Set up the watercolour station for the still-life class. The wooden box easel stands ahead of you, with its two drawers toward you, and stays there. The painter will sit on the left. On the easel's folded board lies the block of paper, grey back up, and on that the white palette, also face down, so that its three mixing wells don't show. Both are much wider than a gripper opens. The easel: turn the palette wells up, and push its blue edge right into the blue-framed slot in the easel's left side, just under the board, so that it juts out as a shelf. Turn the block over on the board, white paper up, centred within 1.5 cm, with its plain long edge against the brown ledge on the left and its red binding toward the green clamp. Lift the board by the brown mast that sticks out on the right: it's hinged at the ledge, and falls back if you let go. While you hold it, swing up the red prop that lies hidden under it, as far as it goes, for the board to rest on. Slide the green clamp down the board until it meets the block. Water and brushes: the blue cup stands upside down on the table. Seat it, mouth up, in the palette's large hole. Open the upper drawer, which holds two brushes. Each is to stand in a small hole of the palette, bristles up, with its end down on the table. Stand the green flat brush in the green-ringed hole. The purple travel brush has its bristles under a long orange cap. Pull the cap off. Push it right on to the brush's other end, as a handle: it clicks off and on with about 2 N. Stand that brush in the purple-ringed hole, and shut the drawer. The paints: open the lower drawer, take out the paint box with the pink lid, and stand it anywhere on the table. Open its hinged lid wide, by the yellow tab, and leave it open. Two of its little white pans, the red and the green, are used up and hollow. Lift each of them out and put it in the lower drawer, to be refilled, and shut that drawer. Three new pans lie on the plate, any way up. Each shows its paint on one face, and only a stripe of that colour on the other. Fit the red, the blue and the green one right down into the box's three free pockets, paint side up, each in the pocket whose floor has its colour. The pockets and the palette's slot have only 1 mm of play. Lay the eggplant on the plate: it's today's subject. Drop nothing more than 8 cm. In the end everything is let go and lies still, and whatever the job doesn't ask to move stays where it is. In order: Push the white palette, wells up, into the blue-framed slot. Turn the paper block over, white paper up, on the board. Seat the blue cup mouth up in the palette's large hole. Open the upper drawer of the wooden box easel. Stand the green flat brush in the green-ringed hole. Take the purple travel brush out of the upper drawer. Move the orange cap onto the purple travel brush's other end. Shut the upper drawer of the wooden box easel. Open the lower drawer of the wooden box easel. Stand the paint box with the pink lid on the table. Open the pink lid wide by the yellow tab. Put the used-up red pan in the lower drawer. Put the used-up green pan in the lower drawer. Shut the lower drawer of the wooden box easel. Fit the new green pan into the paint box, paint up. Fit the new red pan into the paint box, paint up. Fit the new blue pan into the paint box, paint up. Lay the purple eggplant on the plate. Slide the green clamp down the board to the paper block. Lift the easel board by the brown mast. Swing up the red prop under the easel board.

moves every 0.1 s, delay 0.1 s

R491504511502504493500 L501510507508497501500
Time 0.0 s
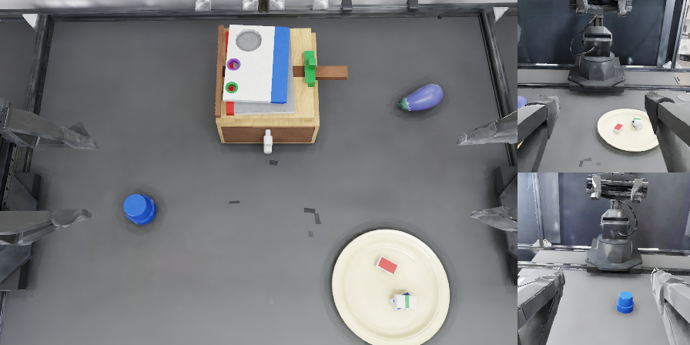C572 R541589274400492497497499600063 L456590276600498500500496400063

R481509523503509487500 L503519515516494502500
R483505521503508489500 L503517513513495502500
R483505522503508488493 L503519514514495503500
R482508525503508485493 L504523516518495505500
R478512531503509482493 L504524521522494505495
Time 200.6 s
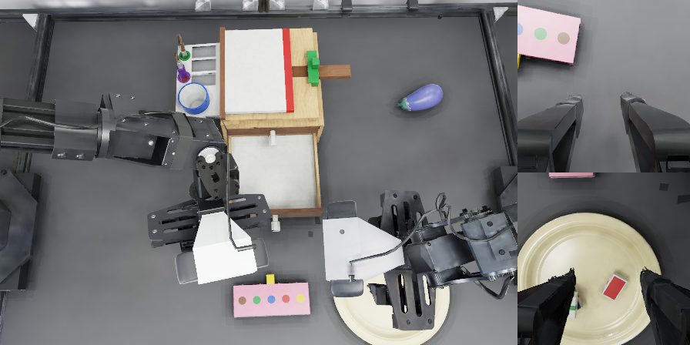C572 R531641260476597501500499600046 L480649261496586449403484480027

R536488512500500502500 L533515502494507492500
R527492509 L525509501495505493500
R523495508500499501495 L521505501496505493500
R520496507500499502495 L520503501496505493500
R518496506 L518501501497504493500
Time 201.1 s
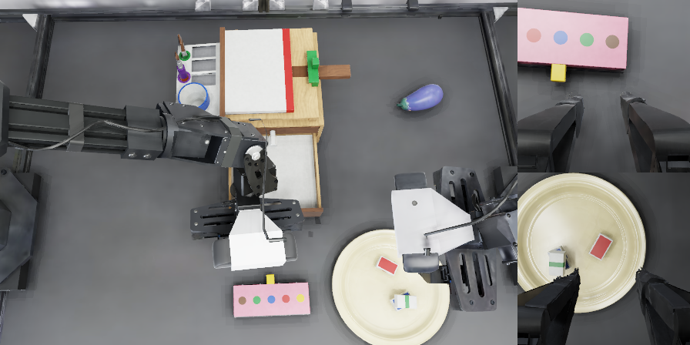C572 R543634264470596501500499600039 L491658261498582443401491490027

R516498505500500501500 L515500501497503494500
R514499504 L513498501497503495500
R512501503500500500500 L512497500498502495500
R510502503500499500500 L511495501498502495500
R510502504500500500500 L511495501498502495500
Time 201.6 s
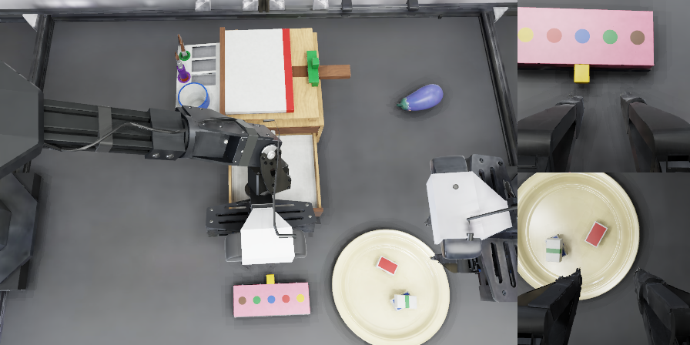C572 R548631266466594500501500600038 L495662261499580440400495495027

R510502503 L511495501498502495500
R509503502501499499500 L509494501499502496500
R507505501 L507493501499502496500
R505507500 L505491500499501497500
R504507500 L504490500499501497500
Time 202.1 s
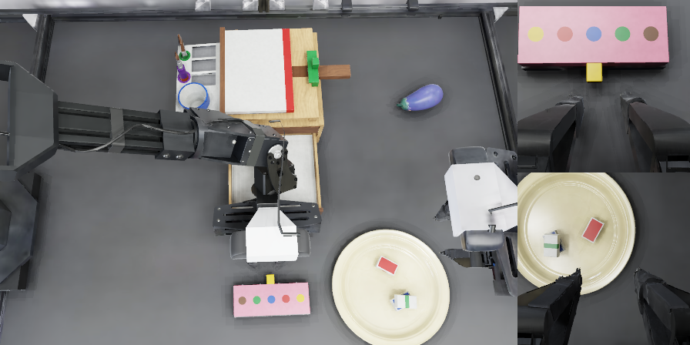C572 R550629267464593500501500600038 L497664261500579439400497496027

R504507499 L504490501500501497500
R503506499 L504490501
R501504500 L504491501
R501502499 L502492500
L502493500
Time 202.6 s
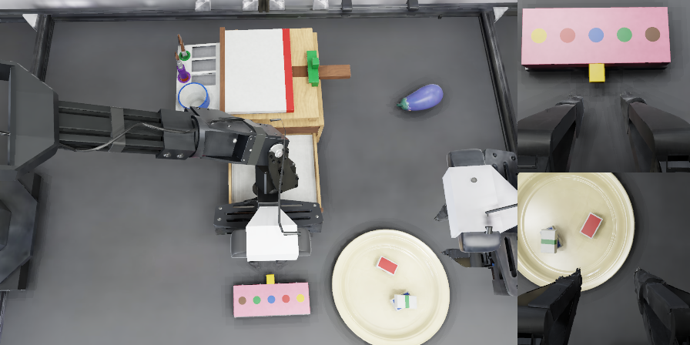C572 R550631267466594501501500600038 L498663261500579439400498497027

L502494500
L501497500
L501498500
hold
hold
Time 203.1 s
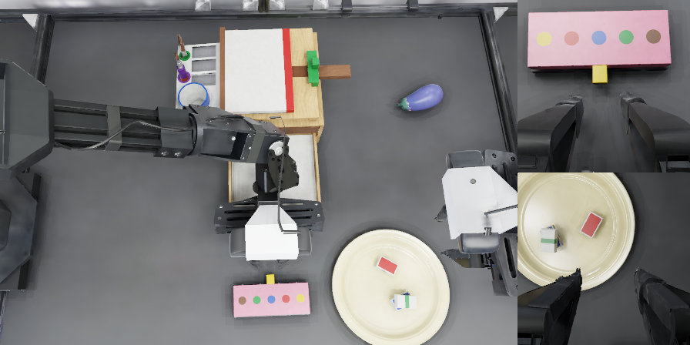C572 R551631267466594501501500600038 L498661261501579439400500497027

hold
L498506497500500501500
L496511494499499502500
L495514492
L493517491499500503500
L492517491500500504500
L494516490500500504500
L497513489500500502500
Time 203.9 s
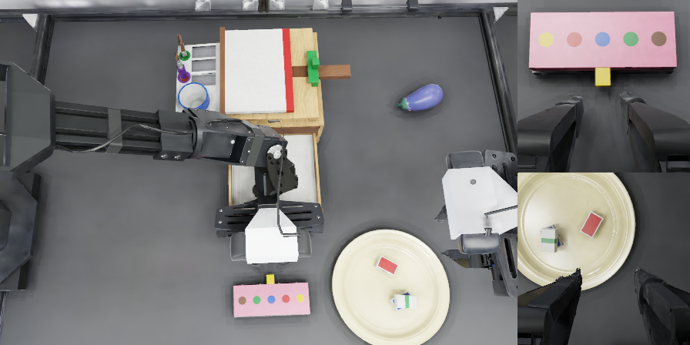C572 R551631267466594501501500600038 L499663260503579439400501496027

L499511489
L499510489499500501500
L497510491
L497510494
L495510495
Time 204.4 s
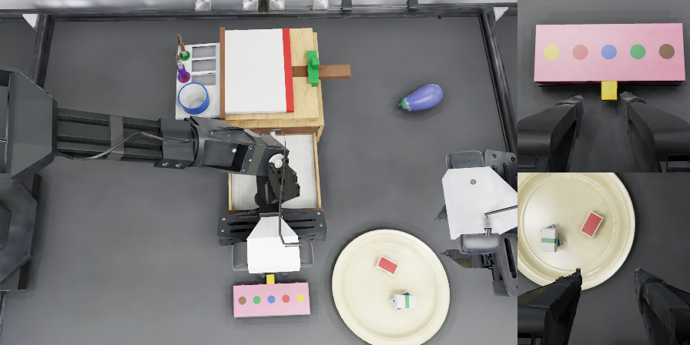C572 R551631267466594501501499600038 L500663258505579439400502495027

L495511496
L495511496
L494511496500501503500
L495508496
L497505497
L497503499
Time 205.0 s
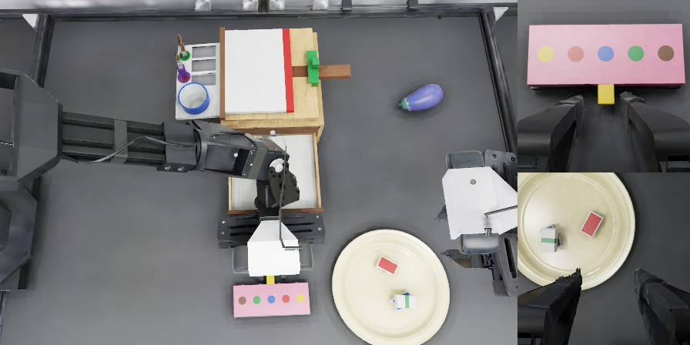C572 R551631267466594501501499600038 L499665257503579439400500496027

L499502501
hold
L500500501500499500492
L500500501500500500492
L500499501500500500485
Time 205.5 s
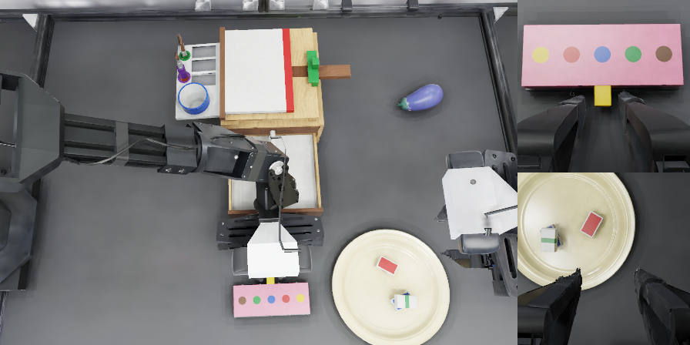C572 R551631267466594501501499600038 L499666257502579439400500496020

L500499500500500500487
L501499500500500500490
L501499500500500500492
L500499500500500500495
L500499500500500500495
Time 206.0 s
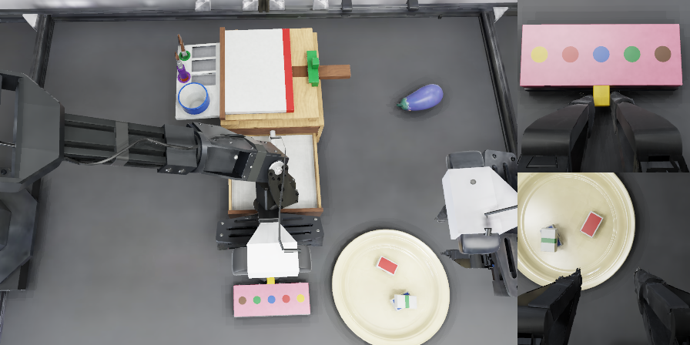C572 R551631267466594501501499600038 L499666257502579439400500496012

hold
hold
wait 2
L504489500508500498489
L508479500516499496490
L509475497522500496490
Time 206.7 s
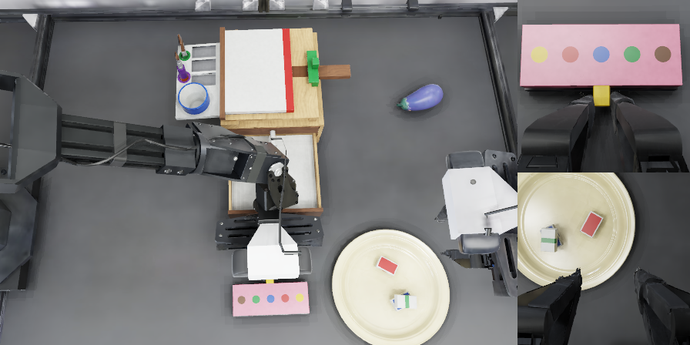C572 R551631267466594501501499600038 L499665257502584445400499495012

L510476495523500496490
L508480495523501497490
L507483495523501497490
L505489494523501498490
L503494494523501500490
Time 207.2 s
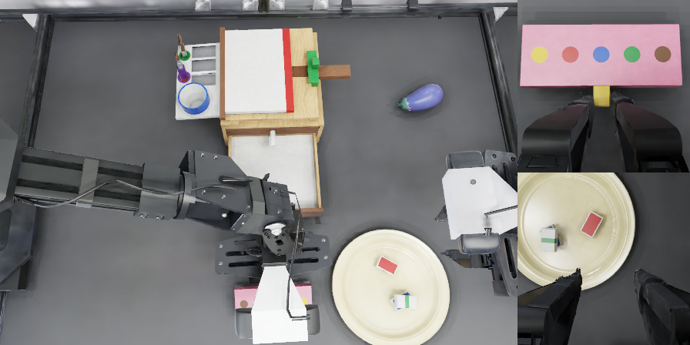C572 R551631267466594501501499600038 L499660255501597477400500494012

L504493493523501500490
L503494493523502500490
L503495492523502500490
L503495491523501500490
L503496490523501500490
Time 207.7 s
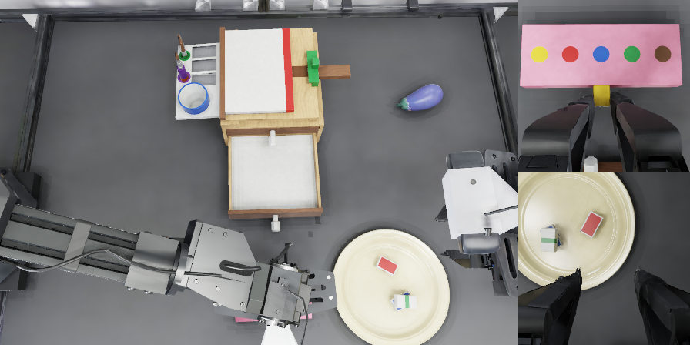C572 R551631267466594501501499600038 L499657252499599511400500494012

L503497490523502500490
L503497489523502500490
L502498489523501501490
L502499489523501501490
L502500489524501501490
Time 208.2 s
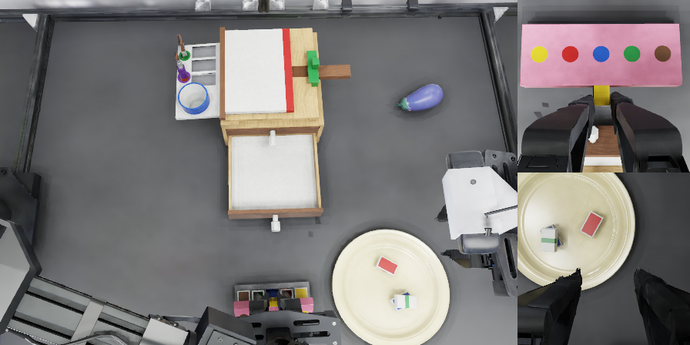C572 R551631267466594501501499600038 L500655248498591542400500495012

L502501489523501501490
L501501488523501500490
L501502488523501500490
L501503488523501500490
L500501489523500501490
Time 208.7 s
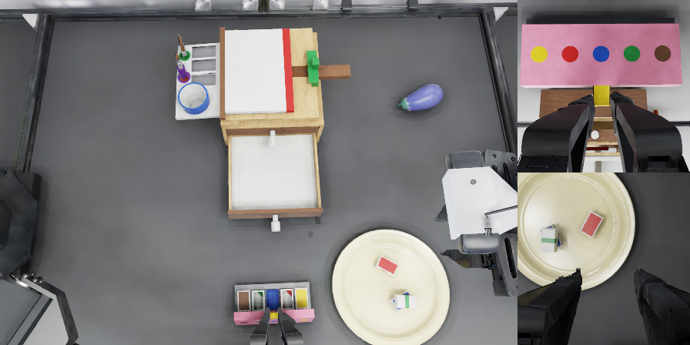C572 R551631267466594501501499600038 L500654243497568573400500496012

L499499490523500500490
L499499494515501500490
L500500496507501500490
L502499499502501500520
L502500499501501500520
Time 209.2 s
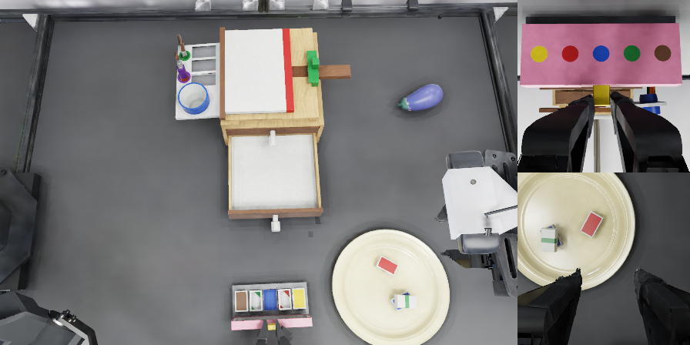C572 R551631267466594501501499600038 L499654240496553585400500495014

L502499499500501500515
L503498500
L503498500
L502498500
hold
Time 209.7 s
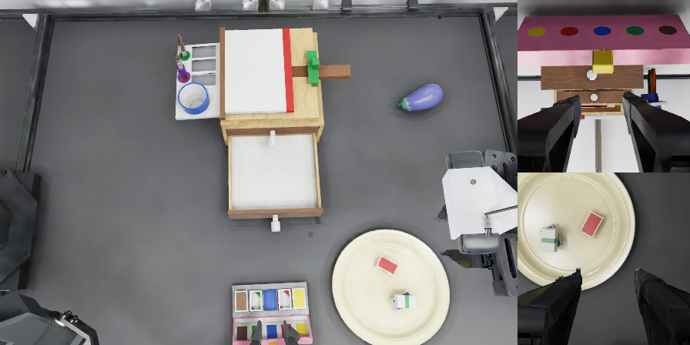C572 R551631267466594501501499600038 L499654240497553585400500496030

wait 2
L501497494
L502495488
L500480482
L498466480
L497473485
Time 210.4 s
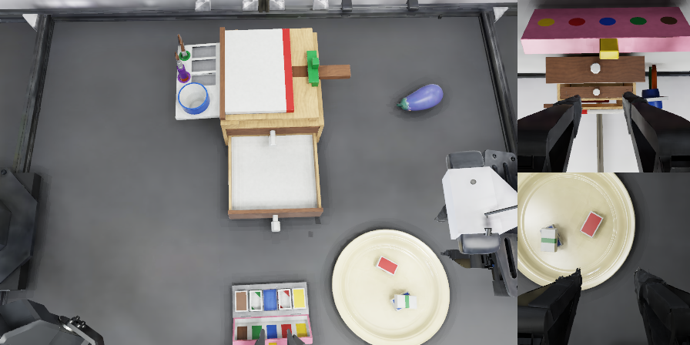C572 R551631267466594501501499600038 L500648236497553585400499496030

L498486493
L499496498
hold
hold
hold
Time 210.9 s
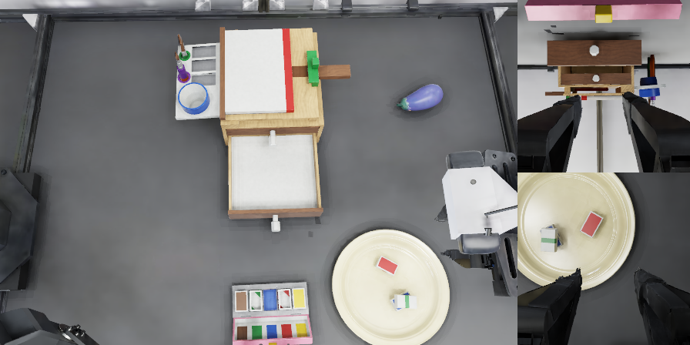C572 R551631267466594501501499600038 L500645234497553585400500496030

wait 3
L490494506500500498500
L480486512500500495500
L471478515495499490494
L466477515491498486495
L466481515488497484494
L468485514486496483500
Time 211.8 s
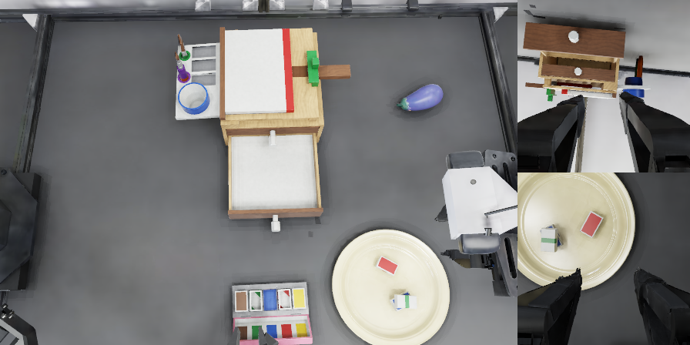C572 R551631267466594501501499600038 L489639240502558581401515492024

L470488513485494483500
L472489512485493484500
L474490511485492485495
L475491511485491485495
R487506495500500497500 L479493509486492487500
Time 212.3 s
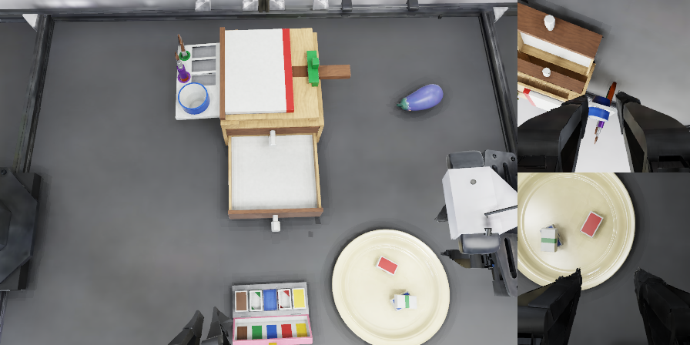C572 R551631267466594501501499600038 L479634244510571569408534479019

R474512490500499494500 L483495509488492490500
R464514486501499493500 L485497509490492491500
R471509489501499495500 L489499508493494494500
R470509488500499497500 L489499507493494494500
R467510487500499497500 L488500507492493494500
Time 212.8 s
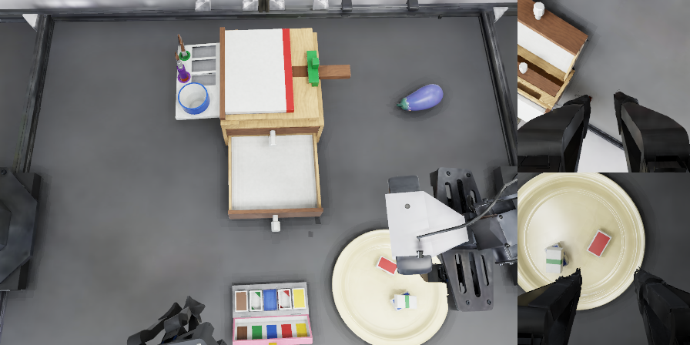C572 R540637263475597502499498600038 L472631247516580558417543464018

R462513485500499497500 L488499508491492492500
R470509487 L490500507493494494500
R470509487500499499500 L490500507493494494495
R466511486500499499500 L488500507491492494495
R462513484 L487498508490491492500
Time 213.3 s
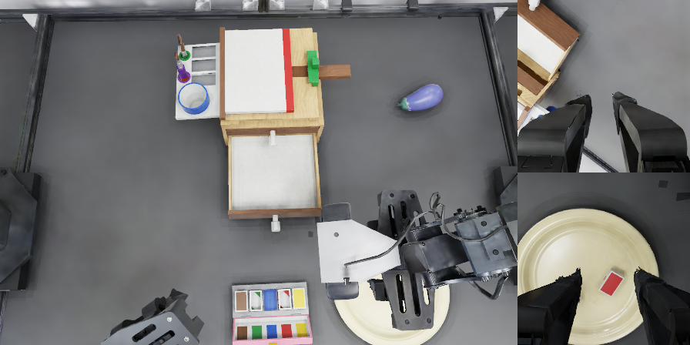C572 R527643258480598502497497600038 L468629249520584550426547451013

R473507488 L490500507493493495500
R472507488499500501500 L491501506493494495500
R467509487 L489502506492493495500
R462513484498499501500 L488501507490491493500
R473507488 L491503505493493496500
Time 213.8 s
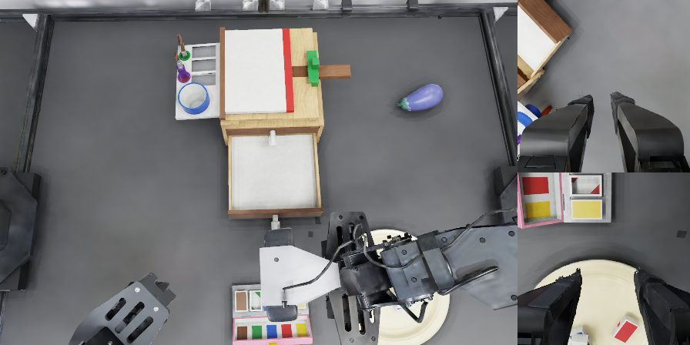C572 R516649254482598502497498600038 L465628251524587542435547440013

R473507488 L490503506493493495500
R469510486499499503500 L489503506491492494500
R467513486499499503500 L488502506490491494500
R478519490499499503500 L487501507488489492500
R490524494499500503500 L485501509486487491500
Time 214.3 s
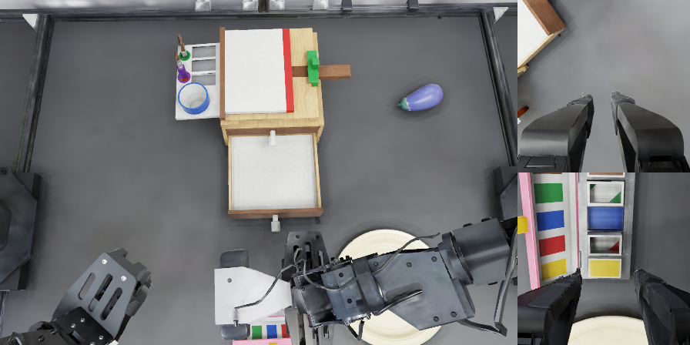C572 R504658249481598500496499600038 L460626253530590532449544426013

R496515497 L484500508485487490495
R499505498 L484500509484487491495
L484501508484487491500
R500497499 L484502508484486491500
R500497499 L484503507484487491500
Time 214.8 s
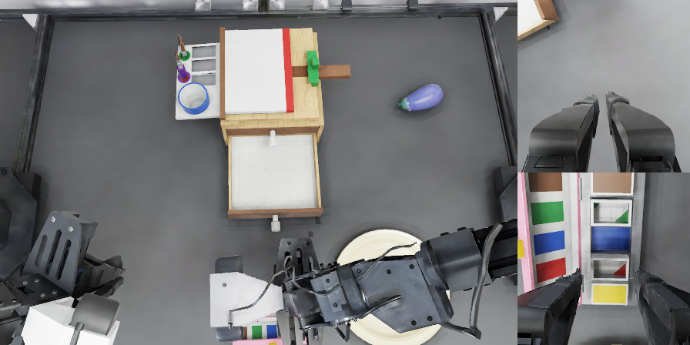C572 R502662249480598500496499600038 L454622256541589517472530409006

R501497499 L486503507485488492500
R501497499 L490505505490491495500
R499496499 L492506504491492496500
R499496500 L492506503491493497500
R499496500 L492506504491493497500
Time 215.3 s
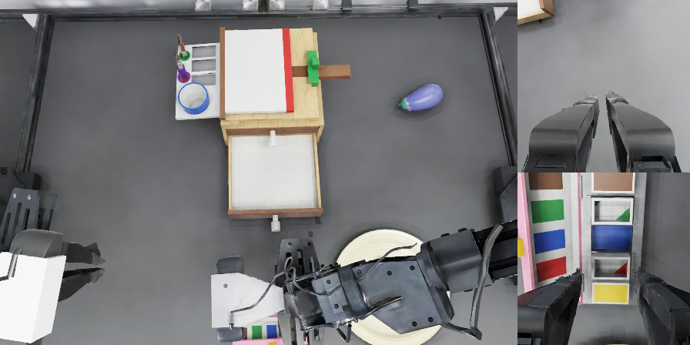C572 R503662249480598500496499600038 L450620258550586508486517402006

R499496500 L494507503493494498500
R499496500 L495506502492493497495
R499497500 L496505502491492497495
L496503502490492496500
L498506501493494498500
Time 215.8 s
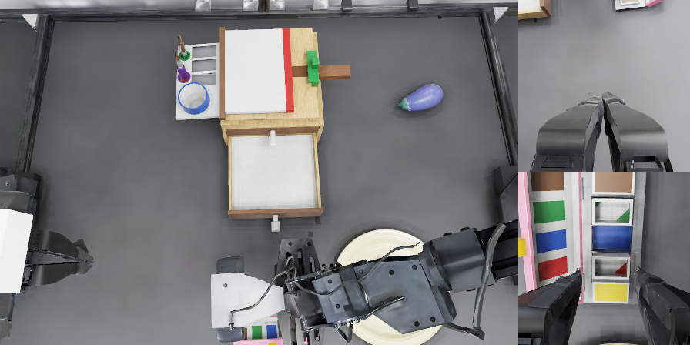C572 R503662248479598500496499600038 L447618260558582501498502400000

L499508501497497501500
L500509500
L500510501500499503500
L500510500
L500510500
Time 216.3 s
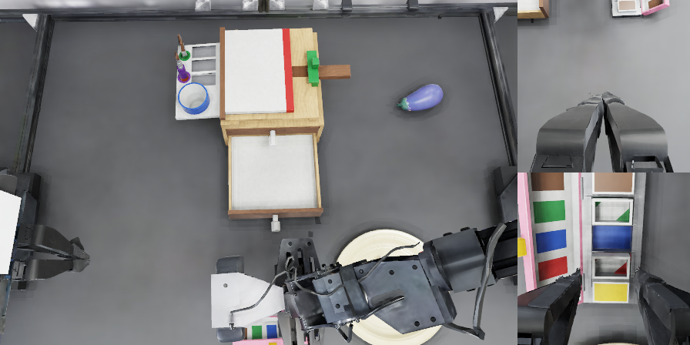C572 R503662248479598500496499600038 L447618260559581500501499400000

L500508500
L500506500
L500503500
hold
hold
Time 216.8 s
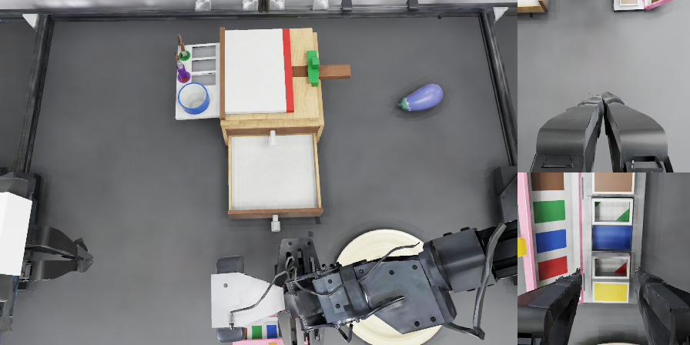C572 R503662248479598500496499600038 L447620260557582500501500400000

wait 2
R502506500500500499500
R502511501500500498500
R503514501
R504516502501501497500
R504519502501500497500
R504519502
R504516501
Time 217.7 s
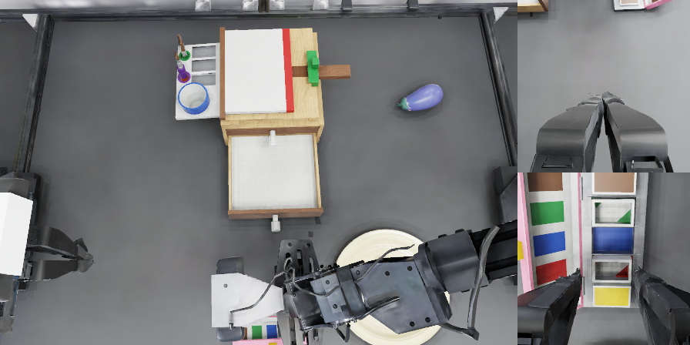C572 R502664248479598500496500600038 L447620260557582500501500400000

R502511501500500499500
R499507501500500500500
R499507501
R500507500
R501507500
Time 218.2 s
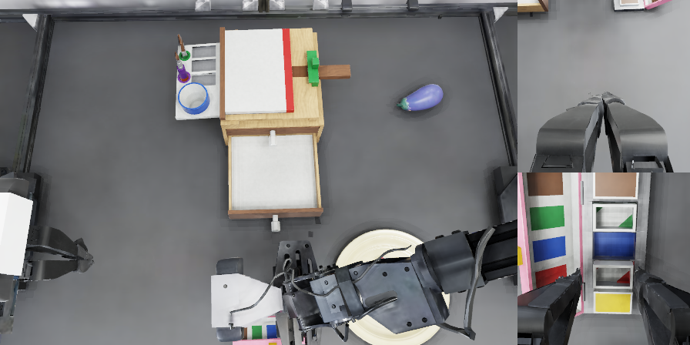C572 R502665248478598499496500600038 L447620260557582500501500400000

R501507501
R501507501
R501507501
R501506501
R500503501
hold
R500501500500500500495
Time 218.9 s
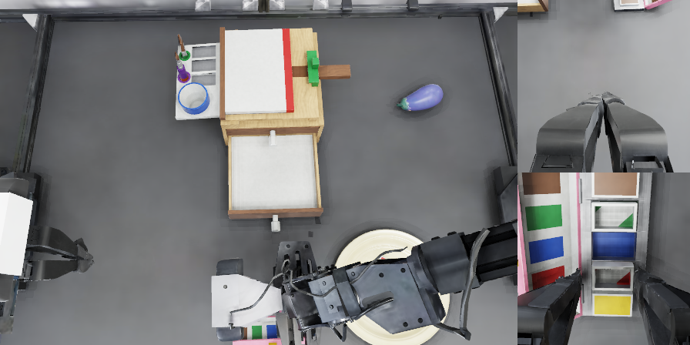C572 R502666248480598499496500600038 L447620260557582500501500400000

R500500500500500500495
R500501500500500500490
R500501500500500500490
R500500500500500500490
R500500500500501500490
